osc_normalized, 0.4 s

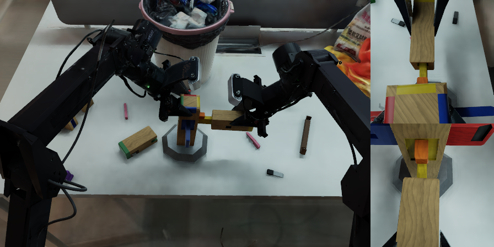R 438 -99 143, 2 65 -76, 100 -3 0, 32. L 436 22 187, 5 -69 -73, -100 -5 -2, 48. Camera -2 12 716, 58 2 -81, 6 -100 2

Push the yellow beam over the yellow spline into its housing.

[0.003, 0.043, -0.003, 0.024, 0.005, 0.012, 0.60, 0.002, 0.004, 0.000, -0.006, 0.010, 0.001, 0.23]
